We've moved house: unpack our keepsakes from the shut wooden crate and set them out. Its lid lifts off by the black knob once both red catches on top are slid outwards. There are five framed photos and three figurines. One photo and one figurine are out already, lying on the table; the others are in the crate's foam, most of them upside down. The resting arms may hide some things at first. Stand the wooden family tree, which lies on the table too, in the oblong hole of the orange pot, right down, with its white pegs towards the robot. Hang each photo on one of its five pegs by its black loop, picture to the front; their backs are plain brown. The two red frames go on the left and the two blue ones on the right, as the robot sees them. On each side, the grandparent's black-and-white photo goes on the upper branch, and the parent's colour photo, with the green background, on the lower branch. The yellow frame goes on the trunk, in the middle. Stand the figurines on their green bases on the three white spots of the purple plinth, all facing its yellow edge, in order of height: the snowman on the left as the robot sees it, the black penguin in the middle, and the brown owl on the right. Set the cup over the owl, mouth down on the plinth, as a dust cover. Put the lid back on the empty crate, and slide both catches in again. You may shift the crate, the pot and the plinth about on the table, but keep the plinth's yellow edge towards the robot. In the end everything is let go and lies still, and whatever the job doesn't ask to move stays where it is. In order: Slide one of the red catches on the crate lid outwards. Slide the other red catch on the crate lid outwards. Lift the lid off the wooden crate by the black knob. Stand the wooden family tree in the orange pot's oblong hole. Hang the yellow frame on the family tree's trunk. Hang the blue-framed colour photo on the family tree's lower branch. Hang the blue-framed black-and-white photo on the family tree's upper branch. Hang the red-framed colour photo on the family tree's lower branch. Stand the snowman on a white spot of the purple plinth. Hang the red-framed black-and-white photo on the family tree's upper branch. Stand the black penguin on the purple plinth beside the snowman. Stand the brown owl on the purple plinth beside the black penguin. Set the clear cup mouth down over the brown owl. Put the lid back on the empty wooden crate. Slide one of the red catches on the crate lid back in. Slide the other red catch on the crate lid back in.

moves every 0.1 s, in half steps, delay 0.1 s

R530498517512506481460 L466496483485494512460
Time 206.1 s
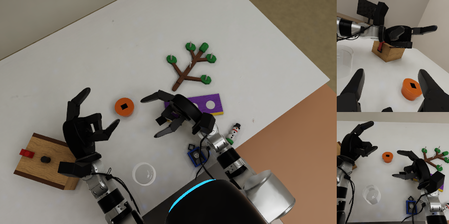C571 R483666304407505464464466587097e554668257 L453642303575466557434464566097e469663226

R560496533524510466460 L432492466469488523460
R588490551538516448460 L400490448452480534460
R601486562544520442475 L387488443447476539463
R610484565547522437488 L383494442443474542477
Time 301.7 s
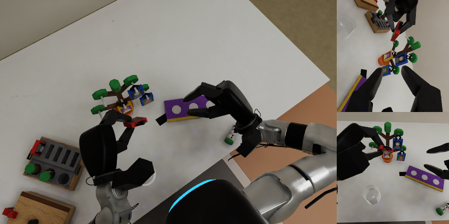C571 R513644301413549494458432560036e589620269 L469648290545574550469460586010e450650217

R604482523491480454506 L432582466431484459500
R606524515486476444505 L424588473431482456500
R613564512477482443505 L420594487434484458500
R616582515474486448506 L422596496438484460500
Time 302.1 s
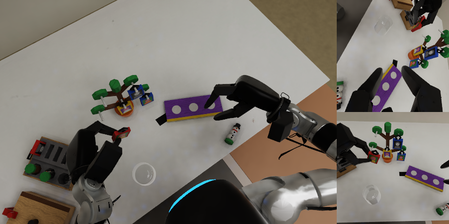C571 R531648301435572475430456557036e591614263 L457661286561576524456506590010e448646217

R611598516475490453506 L440582502453490470500
R607610514476494456505 L455562504467492481500
R601612512478500460505 L467542519482496491500
R600612507479502463506e501578513 L469532535490498496500
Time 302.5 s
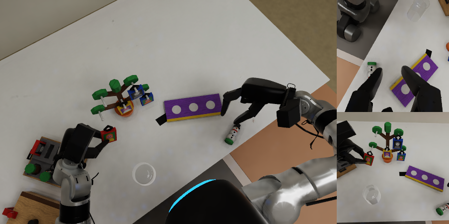C571 R545664304459582461415482550036e588616270 L448672288570571511455532583010e447642222

R581604492478508472506e513582491 L478520524
R562596478476508471505 L486512508
R532574475487504480505 L494504498
R509564478495506490506
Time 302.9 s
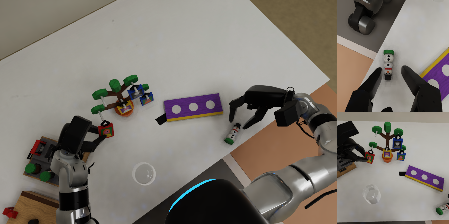C571 R553679301469582452414497551036e588626270 L446675291570570510454533582010e447642226

R506542487499506494506
R508520498499506494505
R510506504499506497505
R508502505498506499506
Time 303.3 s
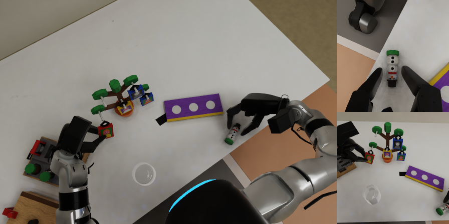C571 R553684299471583452414499551036e588629270 L446675291570570510454534582010e447642226

R507502507500506500506
R508502505500506500505
R506500506500506500505
R504500505500504500506
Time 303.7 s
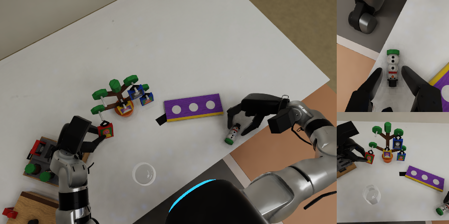C571 R553684299470583452415499552036e588629270 L446675291570570510454533582010e447642227

R502500504500502500506
R503500502501502498505
R500500500500500500505
R500500500500500500506
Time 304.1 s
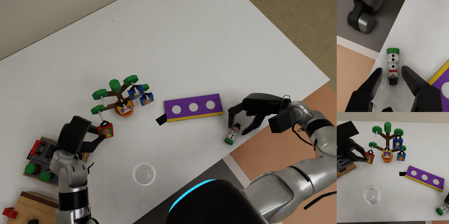C571 R554685299469583453416500554036e588629269 L445675291570570510454533582010e447641227

R497498501500498500506
R501500498498500499505
R501500498500500500505
R500500500500500500506
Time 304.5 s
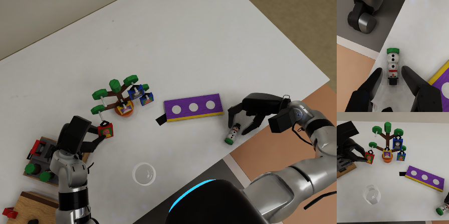C571 R554684299470583452416500554036e588629270 L445675291570570510454533582010e447641226

R499500502500500500505
R499498502500500500505
R500500500500500500506
R500500500500500500505
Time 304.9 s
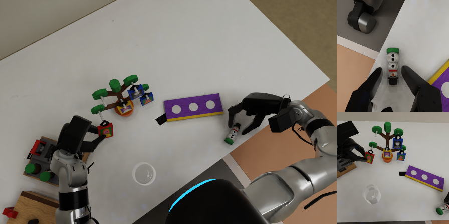C571 R554684299469583453416500554036e588629270 L445675291570570510454533582010e447641227

R500500500500500500505 L496504510501502498500
R500500500500500500506 L491506518
R500500500500500500505 L493506515
R500500500500500500505 L494510513
R500500500500500500506 L494510513
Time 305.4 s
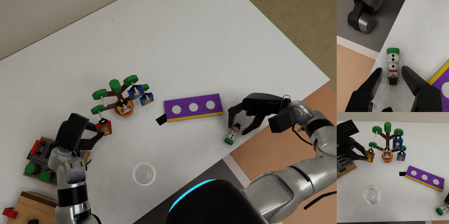C571 R554684299469583453416500554036e588629270 L444675293571570511455533583010e448641229

R500500500500500500505 L495508516
R500500500500500500505 L493506515
R500500500500500500506 L496504514
R500500500500500500505 L493504515
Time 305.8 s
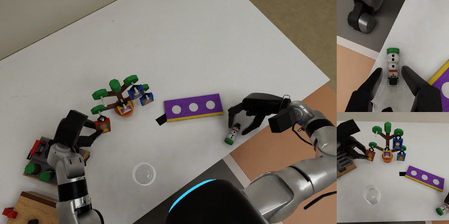C571 R554684299469583453416500554036e588629270 L442676296571570511455533583010e449640232

R500500500500500500505 L497504512
R500500500500500500506 L498504506
R500500500500500500505 L502504501
R500500500500500500505 L504502500
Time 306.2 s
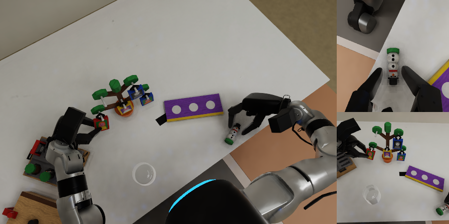C571 R554684299469583453416500554036e588629270 L441676297571570511455533583010e449639234

R500500500500500500506 L504502500
R500500500500500500505 L504502500
R500500500500500500505 L503500502
R500500500500500500505
R500500500500500500505
R500500500500500500506
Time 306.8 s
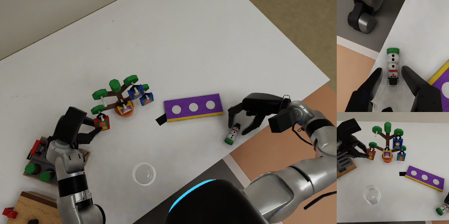C571 R554684299469583453416500554036e588629269 L442676298571570510455533583010e449639234

R500500500500500500505
R498506496500500500505
R496510495500500500505
R494514491500500500505
R495516490500500500505
R495516490500500500505
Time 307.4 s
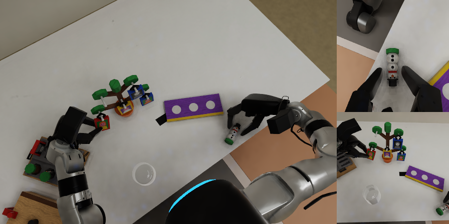C571 R553686299469583453416499554036e588629269 L442676298571570510455533583010e449639234

R496518488498500499505
R496518488498500499505
R494518487498500499505
R496512491500498500505
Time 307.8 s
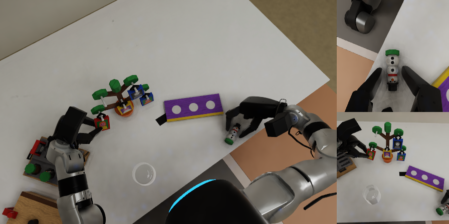C571 R552688297469583453416499554036e589630269 L442676298571570510455533583010e449639234

R497508493500498500505
R500504496500500500505
R500504496498500499505
R500502496498500499505
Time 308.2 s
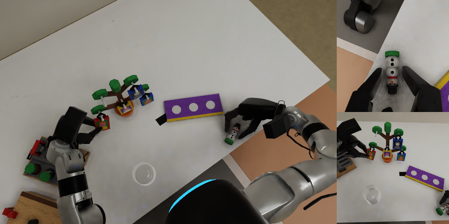C571 R552689297469583453416499554036e589631268 L442676298571570510455533583010e449639234

R499502497500500500505
R499502497499500502505
R500502500500500500505
R501500498500500500505
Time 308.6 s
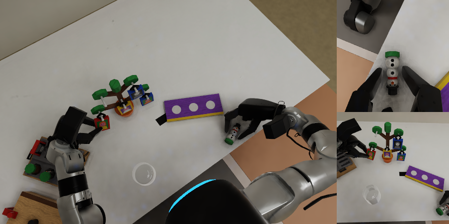C571 R551689297469583453416499554036e589631268 L442676298571570510455533583010e449639234

R503500499498500499505
R502500501500500500505
R499500502500500500505
R499500502500500500505
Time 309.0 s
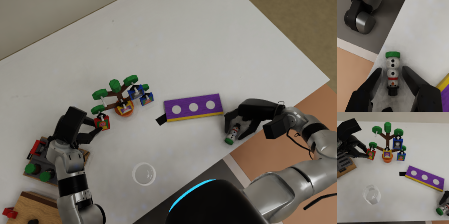C571 R552689296470583453415500553036e589631268 L442676298571570510455533583010e449639234

R500500500500500500505
R500500500500500500505
R500500500500500500505
R500500500500500500505
R500500500500500500474 L500500500501500498527
R500500500500500500474 L500500500501500498527
R500500500500500500482 L500500500501500498518
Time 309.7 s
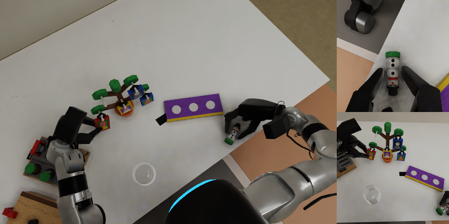C571 R552689296470583453415500553020e589631268 L442676298571570510455533583017e449639234

L501500498501500498513
L501500498501500498510
L503500499501500498508
R500500500500500500507 L500500500500500500507
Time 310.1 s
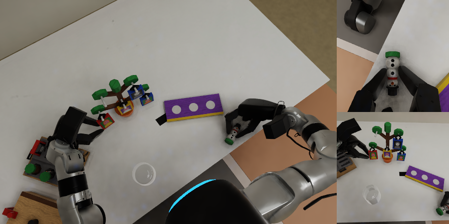C571 R552689296470583453415500553020e589631268 L442676298571570510456533583023e449639234

L498502499498500499506
L498502499498498499506
R499476502 L474478496500498500506
R498456503501498498500 L452452493499500502506
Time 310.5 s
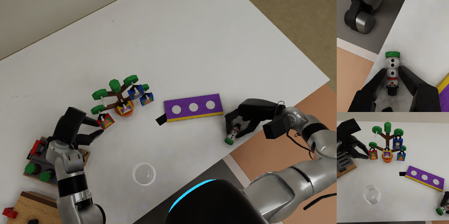C571 R552689296471583452416501554020e588629269 L441675297572569511455533583024e449638234

R489448514502490494500 L442452487498496503506
R477450525503484492500 L445468482496492507506
R469452542507468478500 L435482468494478517506
R462448552510454466500 L420484459493466526506
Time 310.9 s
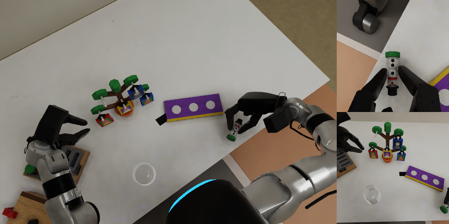C571 R550680300482586451410506544020e587623273 L431668295569571514450532580024e447633233

R455454552521448459500 L399482446493452538506
R460468541529448454500 L388480438491442544506
R457480530542452460500 L376476433491436548506
R451482533553454469500 L372476433491434548506
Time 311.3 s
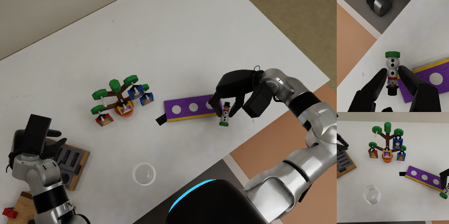C571 R539671309515594468403521515020e582622280 L412664285542586528421519558024e445632228

R447486531562458480500 L389484439490444541506
R439484532570460490500 L407488446493454533506
R437484529575464498500 L440498467495470523506
R427476532580466508500 L463508484495480516506
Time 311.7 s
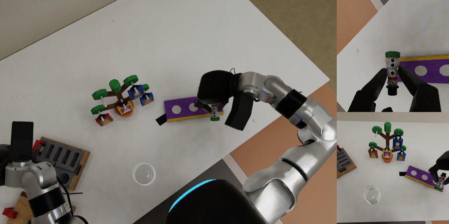C571 R530670313528596509404528500020e580623282 L397663277516593533406504534024e445632229

R424478530582470516500 L481528500496490510506
R421478528583472522500 L488542504496494507506
R416478525582474531500 L491530504497496505506
R417478523583476536500 L490514496497496505506
